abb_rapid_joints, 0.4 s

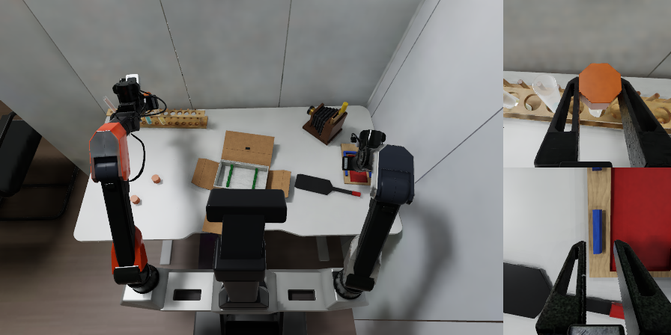R joints -15 115 -58 4 7 -6, 398 -387 71, 43 -2 -90, -5 -100 0, 19. L joints 5 132 -102 -6 -3 -2, 617 386 188, 87 6 -49, 9 -100 3, 27. Camera -114 -35 986, 48 2 -88, 2 -100 -1
T_ROB_R: MoveAbsJ [-14.5,114.7,-58.3,4.0,7.5,-5.9], vmax, fine, tool0;
T_ROB_R: g_MoveTo 19.4;
T_ROB_L: MoveAbsJ [5.3,132.2,-101.7,-5.6,-2.6,-2.2], vmax, fine, tool0;
T_ROB_L: g_MoveTo 27.4;

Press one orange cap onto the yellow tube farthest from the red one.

T_ROB_R: g_MoveTo 20.1;
T_ROB_L: MoveAbsJ [5.2,133.0,-100.4,-7.3,-2.6,-2.6], vmax, fine, tool0;
T_ROB_L: g_MoveTo 0.2;
